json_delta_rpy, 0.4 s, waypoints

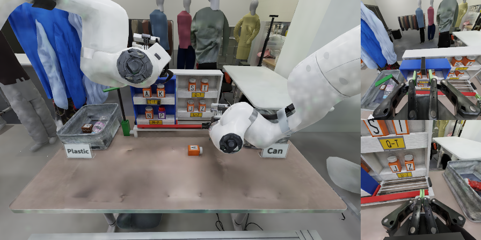R 603 -175 101, 90 -8 -42, -8 -100 0, 0. L 593 126 355, 94 8 -34, 9 -100 0, 38. Camera -58 15 561, 83 -3 -55, -2 -100 2

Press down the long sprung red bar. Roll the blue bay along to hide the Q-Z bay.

{"right": {"position": {"x": 15.0, "y": 0.5, "z": -24.9}, "rotation": {"roll": 0.1, "pitch": 0.0, "yaw": 0.1}}, "left": {"position": {"x": 34.5, "y": -0.3, "z": -11.9}, "rotation": {"roll": -0.2, "pitch": -0.3, "yaw": -0.2}, "grip": 0.39}}
